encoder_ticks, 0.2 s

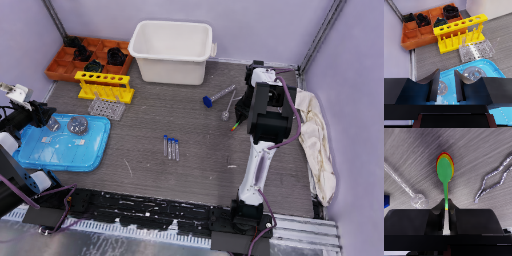R joints -2 123 92 -56 0 32, 390 -293 27, 6 0 -100, -55 -83 -4, 5. L joints 48 58 21 11 59 29, 275 404 148, 95 -23 -22, -26 -96 -12, 32. Camera -171 -168 828, 53 7 -85, 13 -99 0
2023,3447,3094,1413,2048,2412,5,2589,2712,2291,2176,2716,2382,32

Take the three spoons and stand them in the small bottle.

2061,3296,3003,1457,2010,2376,0,2519,2660,2325,2010,2674,2318,32
